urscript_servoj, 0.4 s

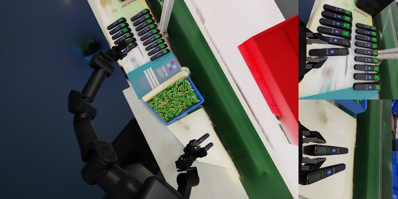R joints 26 -18 18 -125 -45 36 -55, 322 -181 39, 63 -19 -75, -28 -96 0, 44. L joints -18 52 -13 -62 16 35 -31, 492 605 59, 56 4 -83, -24 -95 -21, 39. Camera 305 219 1215, 4 3 -100, 64 -77 0
servoj([0.4557, -0.3116, 0.3229, -2.1874, -0.7852, 0.6314, -0.9683]) # right
rq_move(150) # right
servoj([-0.3102, 0.9089, -0.2323, -1.0827, 0.2793, 0.6115, -0.5384]) # left
rq_move(163) # left

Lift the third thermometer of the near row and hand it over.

servoj([0.4454, -0.3454, 0.3469, -2.1814, -0.8138, 0.5971, -0.9920]) # right
rq_move(148) # right
servoj([-0.3911, 0.8415, -0.2844, -0.9207, 0.2313, 0.5143, -0.5422]) # left
rq_move(159) # left
